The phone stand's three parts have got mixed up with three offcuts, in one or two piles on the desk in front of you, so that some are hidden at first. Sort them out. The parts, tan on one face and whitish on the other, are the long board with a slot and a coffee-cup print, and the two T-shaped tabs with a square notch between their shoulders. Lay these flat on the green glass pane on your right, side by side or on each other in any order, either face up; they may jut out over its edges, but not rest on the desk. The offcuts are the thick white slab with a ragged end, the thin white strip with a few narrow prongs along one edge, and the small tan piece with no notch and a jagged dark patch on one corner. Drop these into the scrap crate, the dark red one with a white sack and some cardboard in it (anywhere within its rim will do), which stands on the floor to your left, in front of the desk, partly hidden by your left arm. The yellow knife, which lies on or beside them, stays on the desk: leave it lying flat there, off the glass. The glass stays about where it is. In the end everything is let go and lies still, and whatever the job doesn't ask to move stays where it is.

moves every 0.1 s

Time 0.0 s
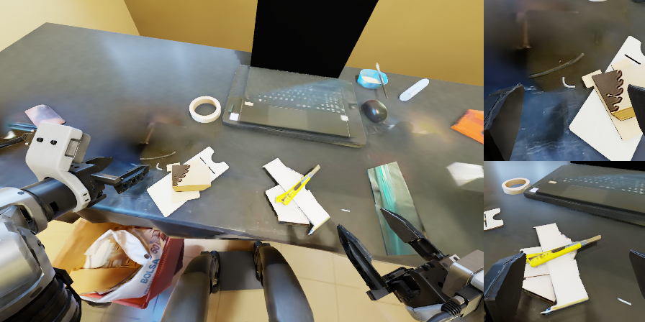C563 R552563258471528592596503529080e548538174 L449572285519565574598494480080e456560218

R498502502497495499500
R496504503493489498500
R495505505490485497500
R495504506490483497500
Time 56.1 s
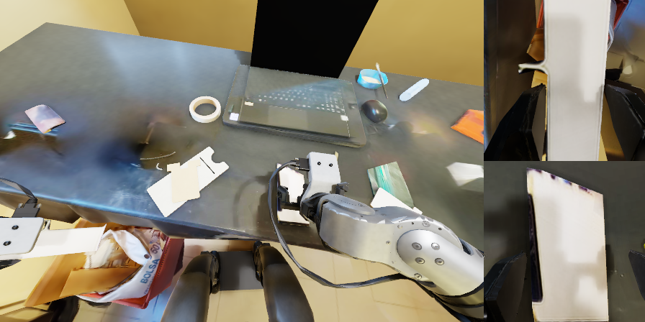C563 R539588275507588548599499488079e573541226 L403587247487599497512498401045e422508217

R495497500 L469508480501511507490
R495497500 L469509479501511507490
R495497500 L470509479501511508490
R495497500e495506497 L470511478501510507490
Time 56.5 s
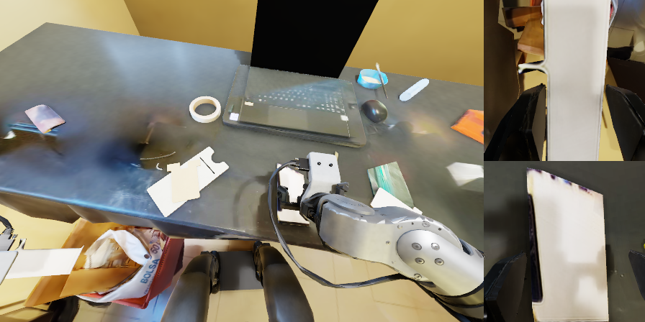C563 R539588275507588548599499488079e572541226 L393590240479598499501499400045e422509216

R495497500e495507496 L472512477500510507490
R497497501 L471512477500510507490
R499497501 L471510478501510508490
R498498500 L481507485501507505490
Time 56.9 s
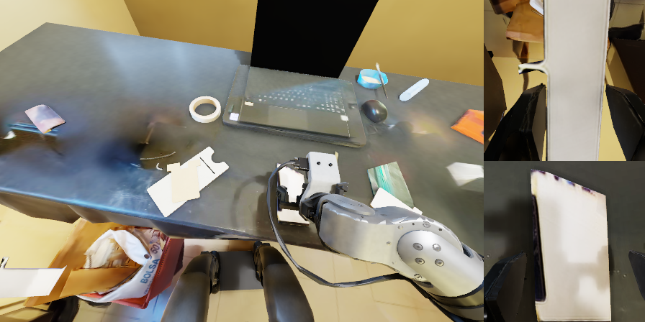C563 R538588275506587548599500488079e571543225 L383595231470595504489500401045e421514216

R498498500 L484505488500505504490
R497498500 L485504488500505503490
R497498500 L490504489499504502515
R497498500 L494501493499502502515
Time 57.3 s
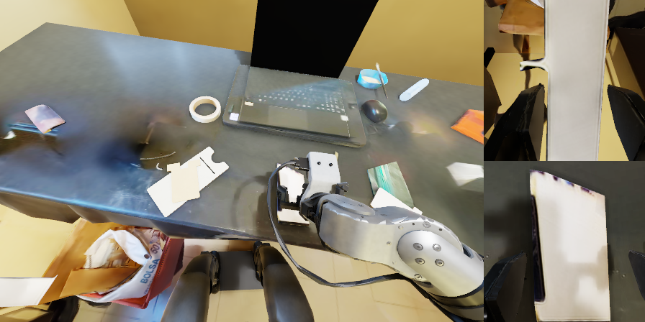C563 R539588275506587548599500488079e571543225 L378596228467594506484501401048e421517216

R497499500 L498500498499501501511
R497498500 L499501498
R498499500 L499501497
R498499500 L500501498
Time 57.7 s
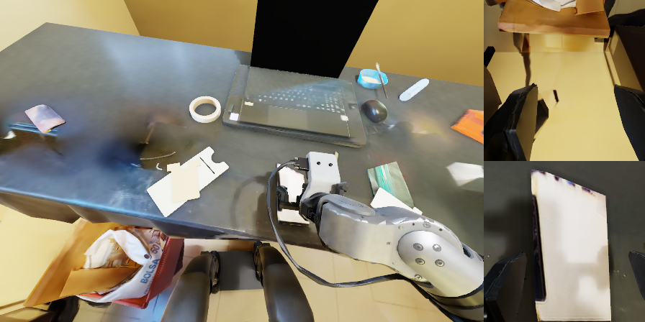C563 R538588275506587548599500488079e571543225 L378596228466594506484500401058e421516216

R498499500 L500501498
R498499500 L503495500499500500521
R498499500 L505490501499500499521
R498499500 L506489502500500499512
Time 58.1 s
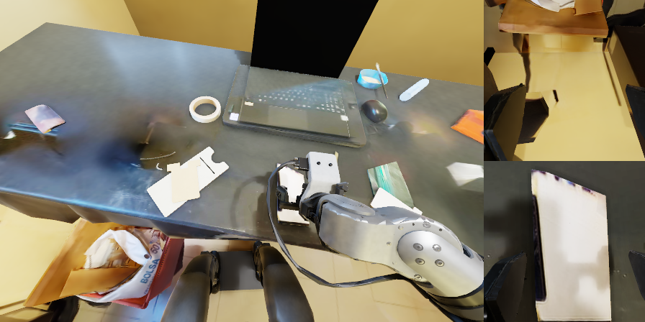C563 R538588275506587548599500488079e571543225 L379594228467594505483500401077e421514215

R498499500 L505490503
R498499500e496505497 L505492504
R498499500e496505497 L504492504
L504492504
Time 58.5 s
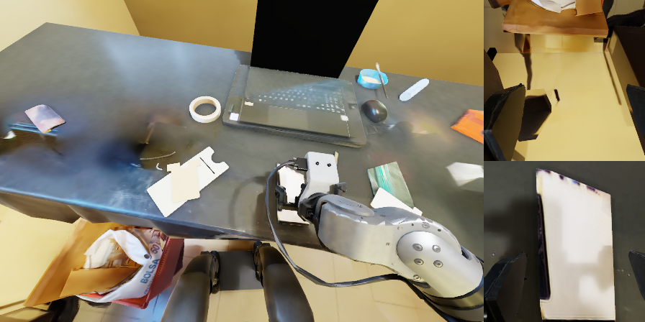C563 R537588275504587548599502488079e570544224 L380591229467594506483500401078e421511215

R502499501 L503492504
L504492504
L503495503
L501497502
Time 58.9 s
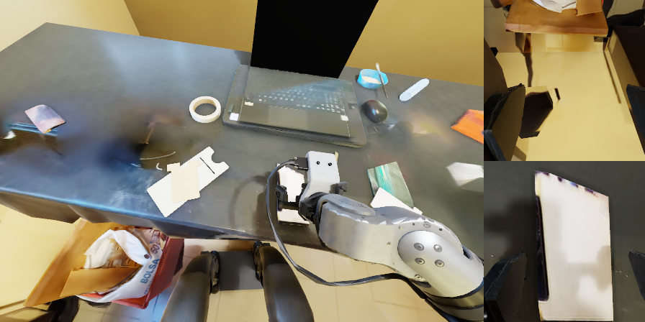C563 R538587275505587549599501488079e570544224 L381589229467594505483500401078e422508215

L500499502
L499499502
L499499502
L499499502
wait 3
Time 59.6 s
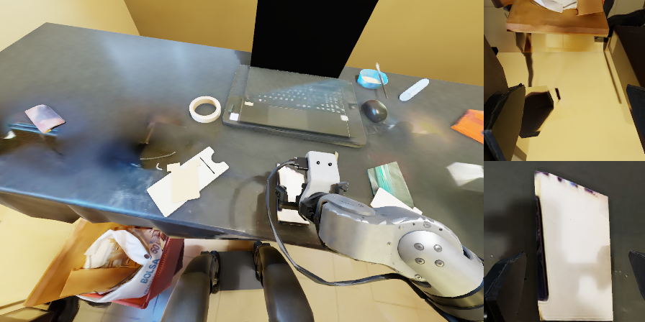C563 R538587275505587549599501488079e570544224 L381589230467594506483500401078e422508215

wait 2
R501504499500499504500
R502507499501498509500
R503510501501498509500
R503510503502499508500
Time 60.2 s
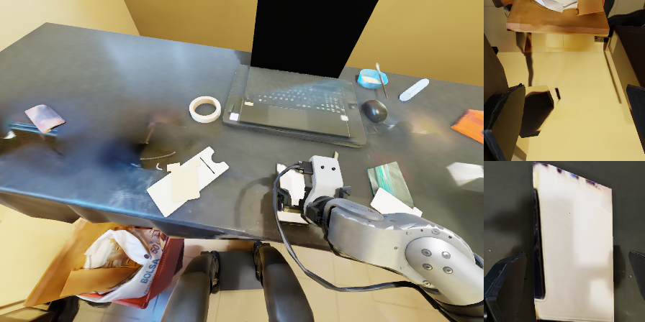C563 R538589274498587549599508490079e572543221 L381588230467594506483500401078e422508215

R502511503501500505500
R503513502
R497509503
R492506501
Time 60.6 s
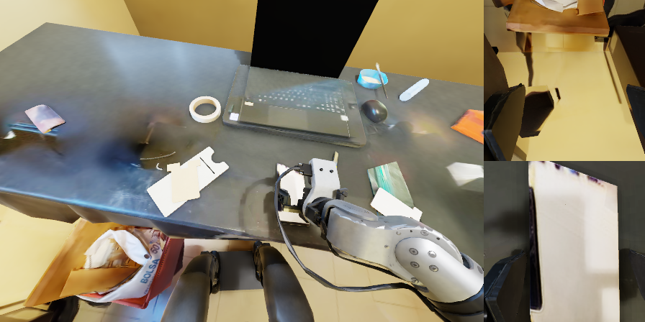C563 R538593275494586550599512490079e572544220 L381588230467594506483500401078e422508215

R493504500500500495500
R498504501499501489500
R500504500499500489500
R501504499499500492500
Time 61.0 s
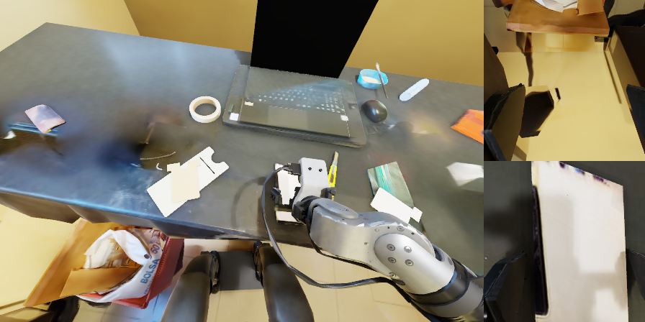C563 R536594275502587549599504490079e569546223 L381588230467594506483500401078e422508215

R502504498499500495481
R500502500499500498481
R500501501499499499489
R500501500499500499489
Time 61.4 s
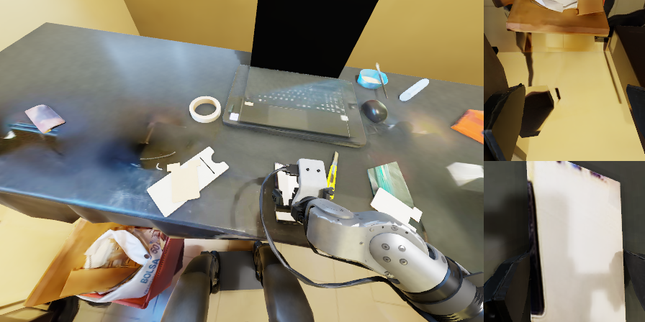C563 R537594275504587549600501490072e568546223 L381588230467594506483500401078e422508215

R500501499500500500489
R500495499
R499489499
R498482498
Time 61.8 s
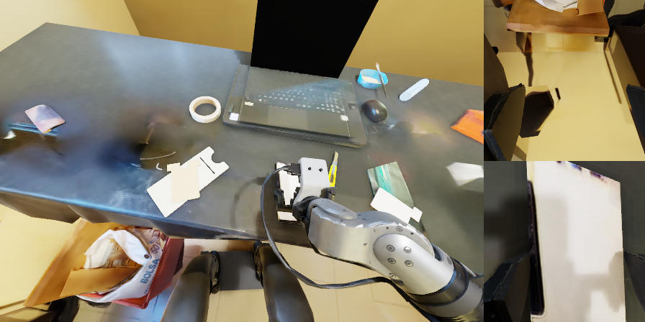C563 R537593275506587550599499490072e569546223 L381588230467594506483500401078e422508215

R495478497
R493475496e498501502
R491473494e497502503
R493481495
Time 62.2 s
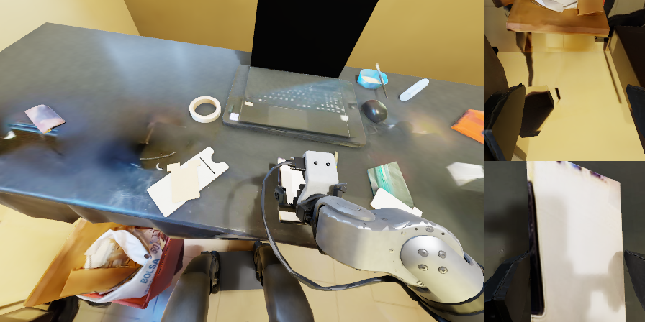C563 R536585274506587550599500490072e569546224 L381588230467594506483500401078e422508215

R496491496
R498498499
hold
R498500500
R498500500
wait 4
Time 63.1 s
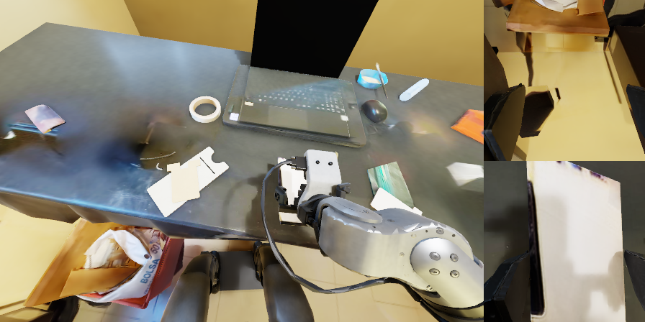C563 R535583274505587550600500490072e569546224 L381588230467594506483500401078e422508215

hold
hold
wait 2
R499500499499493500490
R498500498499486500490
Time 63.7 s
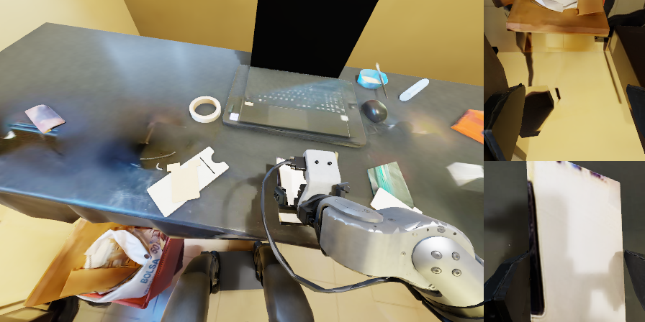C563 R535583273503587549600500495072e569545224 L381588230467594506483500401078e422508215

R498500497500480499490
R496500497500478500490
R496499497501477500490 L510497508499497498500
R496499498501477500490 L520494516499494495500
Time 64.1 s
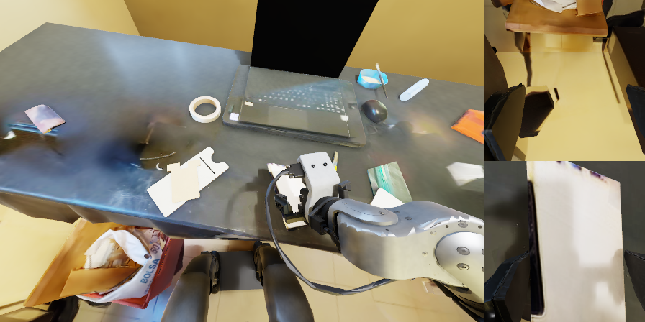C563 R533583272489588547598501521072e574540225 L383588231468595504485499401078e422507215

R497499498501477500490 L529493523499493492500
R497499499501477500490 L532492525499492492500
R499500498501478499490 L533492526500492491500
R499501498501478499490 L533491527500491491500
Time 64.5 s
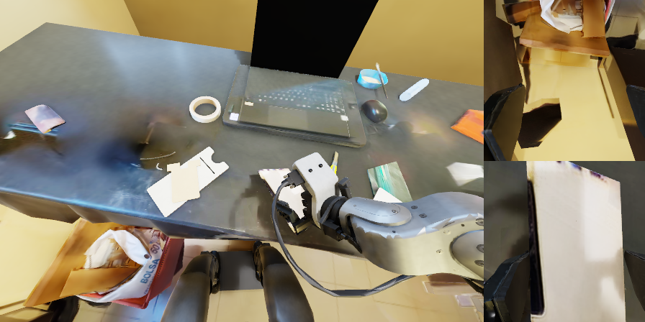C563 R532583271476587542589502546072e577535227 L393585239477597500495499400078e422505215

R499502498501477499490 L534491527501491491500
R499502498501477499490 L534491528501491491500
R500503499502477499490 L536492528501492491500
R499504498502477499490 L535492529502492491500
